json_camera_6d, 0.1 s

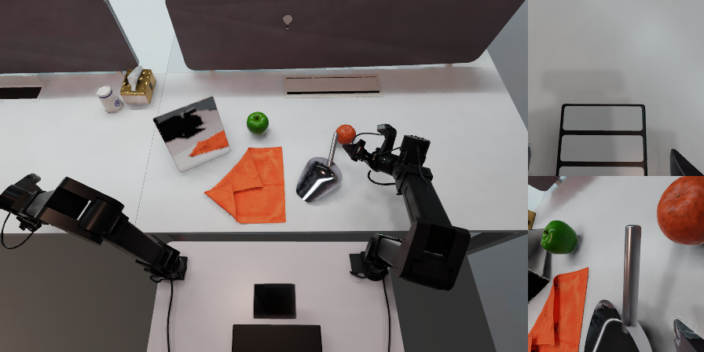R 274 -75 897, -58 -36 73, 71 22 67, 87. L -650 87 908, -45 -3 89, 69 -65 32, 87. Camera 899, -2 -46 -89
{"right": {"position": [0.274, -0.075, 0.897], "rotation": [0.397, -0.909, -0.126, 0.709, 0.217, 0.671], "gripper": 0.087}, "left": {"position": [-0.650, 0.087, 0.908], "rotation": [-0.570, -0.759, -0.314, 0.689, -0.650, 0.321], "gripper": 0.087}}

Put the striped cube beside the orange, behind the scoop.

{"right": {"position": [0.274, -0.075, 0.897], "rotation": [0.398, -0.909, -0.127, 0.709, 0.217, 0.671], "gripper": 0.088}, "left": {"position": [-0.658, 0.090, 0.930], "rotation": [-0.566, -0.758, -0.323, 0.687, -0.651, 0.324], "gripper": 0.088}}
